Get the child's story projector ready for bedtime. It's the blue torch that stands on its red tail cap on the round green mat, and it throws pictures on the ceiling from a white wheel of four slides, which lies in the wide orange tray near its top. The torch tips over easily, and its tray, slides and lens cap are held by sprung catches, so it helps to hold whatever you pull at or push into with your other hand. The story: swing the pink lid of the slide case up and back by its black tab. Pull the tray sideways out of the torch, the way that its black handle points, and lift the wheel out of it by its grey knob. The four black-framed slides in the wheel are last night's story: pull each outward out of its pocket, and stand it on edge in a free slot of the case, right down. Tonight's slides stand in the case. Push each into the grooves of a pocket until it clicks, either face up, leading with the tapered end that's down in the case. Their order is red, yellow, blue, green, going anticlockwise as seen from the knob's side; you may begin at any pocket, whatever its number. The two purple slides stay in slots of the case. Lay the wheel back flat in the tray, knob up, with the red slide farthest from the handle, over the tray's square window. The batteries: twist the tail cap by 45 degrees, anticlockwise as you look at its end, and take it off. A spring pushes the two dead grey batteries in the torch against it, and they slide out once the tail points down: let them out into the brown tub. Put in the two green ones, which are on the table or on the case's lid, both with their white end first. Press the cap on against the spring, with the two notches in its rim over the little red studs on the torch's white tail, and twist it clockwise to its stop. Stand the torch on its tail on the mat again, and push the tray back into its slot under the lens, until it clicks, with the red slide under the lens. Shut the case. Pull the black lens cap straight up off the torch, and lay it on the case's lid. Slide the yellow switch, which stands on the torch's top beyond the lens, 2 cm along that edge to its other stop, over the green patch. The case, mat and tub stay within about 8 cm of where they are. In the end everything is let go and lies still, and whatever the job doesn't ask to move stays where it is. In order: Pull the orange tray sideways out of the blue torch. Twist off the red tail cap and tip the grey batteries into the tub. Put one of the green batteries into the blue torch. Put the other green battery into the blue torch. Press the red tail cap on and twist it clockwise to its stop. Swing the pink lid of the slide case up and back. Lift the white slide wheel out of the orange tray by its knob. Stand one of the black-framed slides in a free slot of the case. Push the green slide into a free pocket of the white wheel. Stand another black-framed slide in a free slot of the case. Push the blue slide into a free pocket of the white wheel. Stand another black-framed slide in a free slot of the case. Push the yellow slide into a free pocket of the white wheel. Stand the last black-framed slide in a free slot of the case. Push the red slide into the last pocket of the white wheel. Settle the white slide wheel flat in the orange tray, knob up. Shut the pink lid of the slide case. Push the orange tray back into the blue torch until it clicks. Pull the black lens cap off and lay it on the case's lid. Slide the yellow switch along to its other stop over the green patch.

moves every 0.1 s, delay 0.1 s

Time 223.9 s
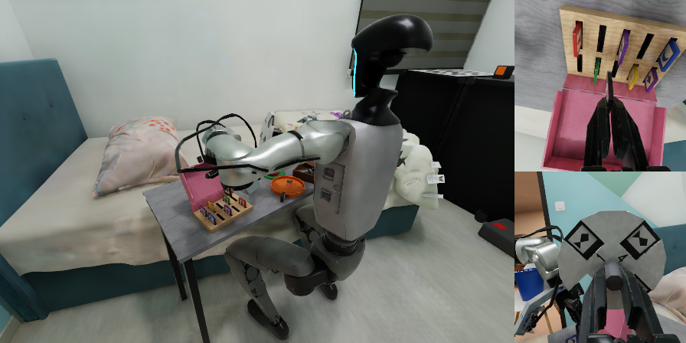C529 R509557415414449493484515598015e590597414 L475594392486595528431511428004e489544339

L493496505500502506498
L493496504499502506498
L494496504499502506498
L494496504499502507498
L494497504500502507498
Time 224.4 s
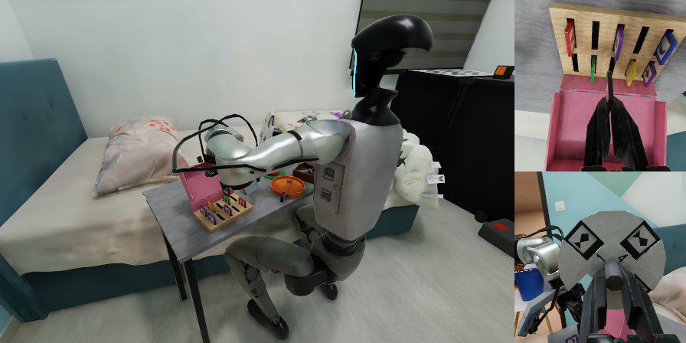C529 R509557415414449493484515598015e590597414 L474595392480595525428503431004e489545340

L493496504500502507498
L493495505501501505498
L495494505501500503498
L496494505
L496494504
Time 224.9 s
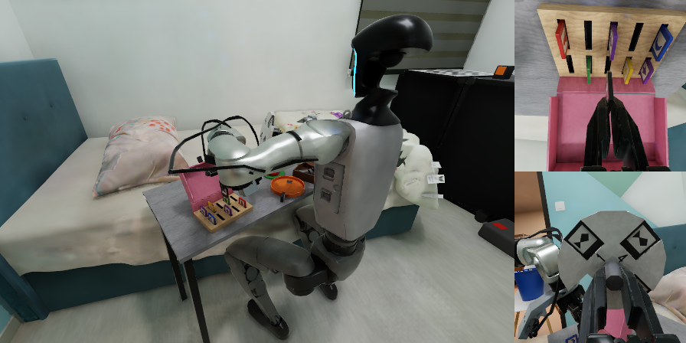C529 R509557415414449493484515598015e590597414 L473595392476594523426498432004e488545340

L496494504
L496494505
L496494504
L496494504
L496494504
L496494504
L496494504
L496494504
L496494504
L496494504
L496495504
L496495504
L497496503
L497496503
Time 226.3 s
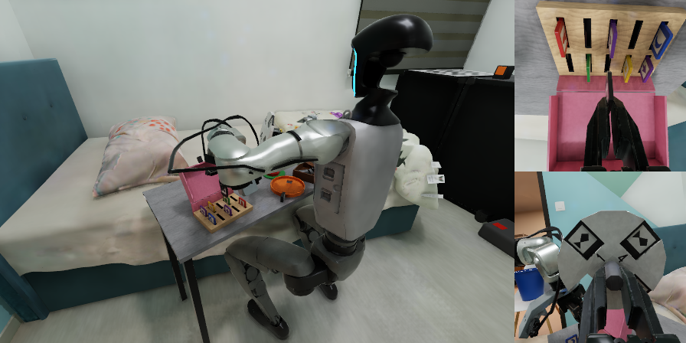C529 R509557415414449493484515598015e590597414 L473595392476594524426498433004e488546341

L498496503
L498496503
L498497502
L498497502
L498497502
L498497502
L494500505
L490502507503500500498
L487505507
L488506506
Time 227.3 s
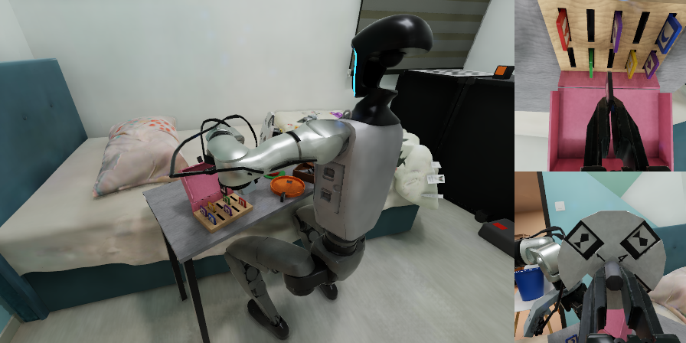C529 R509557415414449493484515598015e590597414 L471595394477594526426500433004e488547342

L489505507501500500497
L492504504
L493505502
L495505502
L496506503502500500498
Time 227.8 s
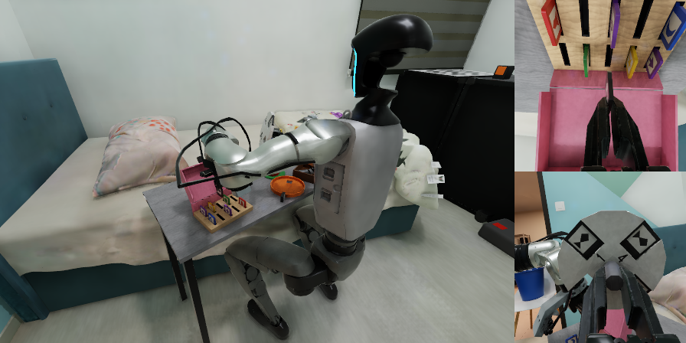C529 R509557415414449493484515598015e590597414 L468598396477594527426501433004e487549344

L496505504
L495504504
L495503503
L496502503
L498502502
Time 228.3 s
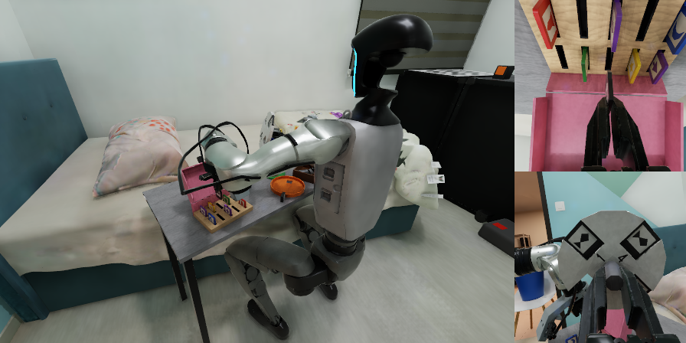C529 R509557415414449493484515598015e590597414 L467601396478593528426502433004e487551345

L498503502
L498503502
L498503502
L498503501
L499503501
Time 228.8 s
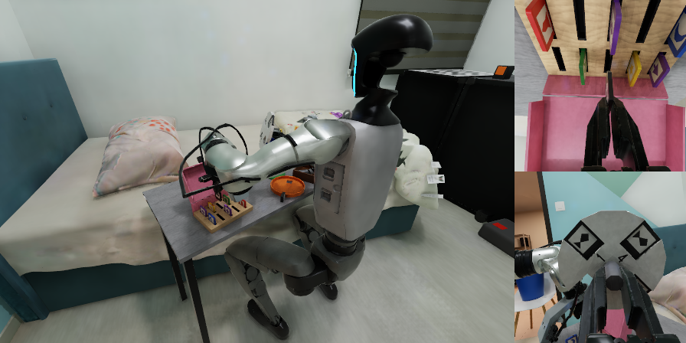C529 R509557415414449493484515598015e590597414 L467602396477593528426502433004e488552345

L499502501
L499502501
L499502501
L499503501
L499503502
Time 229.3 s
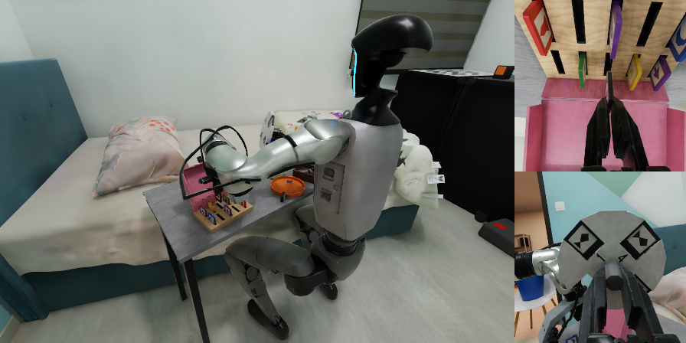C529 R509557415414449493484515598015e590597414 L467603396477593528426502433004e488553345

L499503501
L499502501
L498502501
L499502502
L499501501
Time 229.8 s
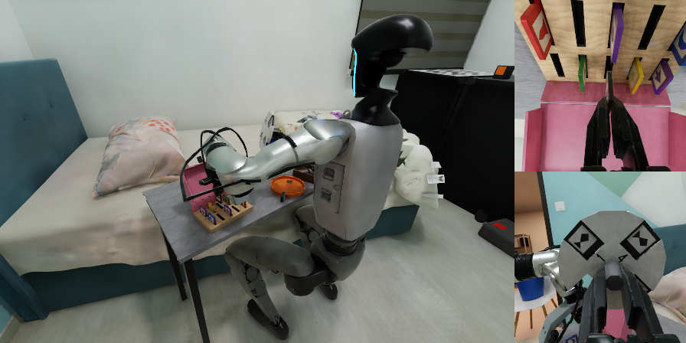C529 R509557415414449493484515598015e590597414 L467605396477593528426502433004e488553345

hold
hold
L498499501
L498499501
hold
hold
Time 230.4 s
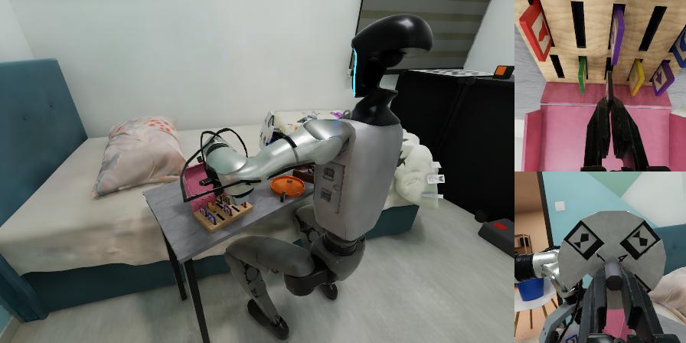C529 R509557415414449493484515598015e590597414 L467605396477593528426502433004e488554345

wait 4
L501502500
L502504499499501500498
L502504499
L503505499
L503506500
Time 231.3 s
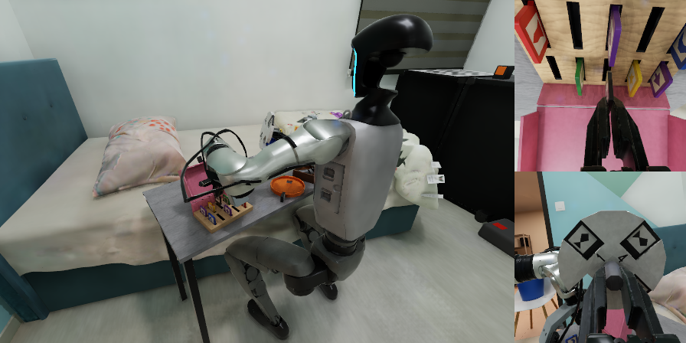C529 R509557415414449493484515598015e590597414 L466606396477593527426501433004e488554345

L502506500
L502506499
L501506498
L502507499
L502506499
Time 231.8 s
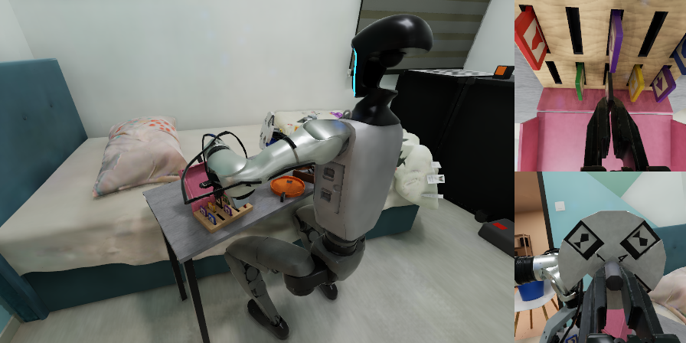C529 R509557415414449493484515598015e590597414 L466607396477593528426501433004e488555345

L502506499
L501505499
L501505499
L501505499
L502505499
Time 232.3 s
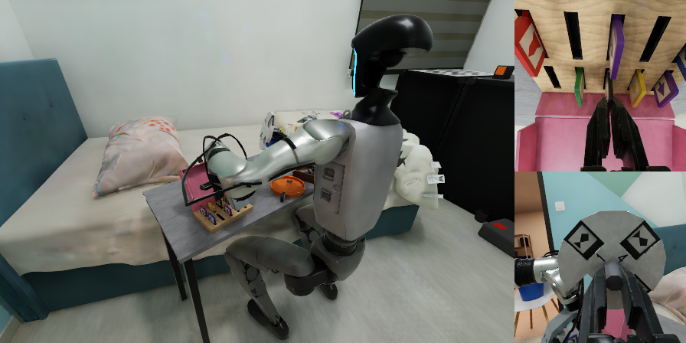C529 R509557415414449493484515598015e590597414 L466609396477593528426501433004e488555345

L502505499
L502504499
L502505499
L502506500
L502507500
